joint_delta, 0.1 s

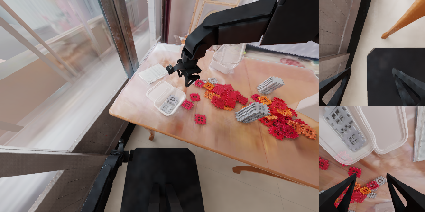R joints -96 24 114 -81 -71 51 55, 570 -104 87, 1 1 -100, 94 35 1, 73. L joints -30 -8 3 88 8 -3 -41, 251 265 -295, 30 0 -95, -1 -100 0, 99. Torso joints 120. Base. Camera 219 24 422, 50 0 -86, 0 -100 0

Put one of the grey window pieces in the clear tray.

R506515503540464484535501
